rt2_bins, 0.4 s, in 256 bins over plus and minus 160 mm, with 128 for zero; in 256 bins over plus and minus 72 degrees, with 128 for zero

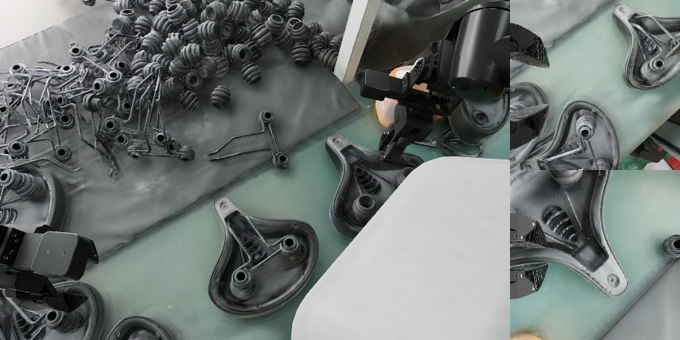R 330 -364 75, -1 21 -98, 74 -66 -15, 18. L 370 262 229, -17 -19 -97, -77 64 0, 50. Camera 145 87 873, 35 -22 -91, -52 -85 0

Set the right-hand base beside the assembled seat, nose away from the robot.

0 128 127 133 128 128 127 117 128 128 128 128 128 128 118
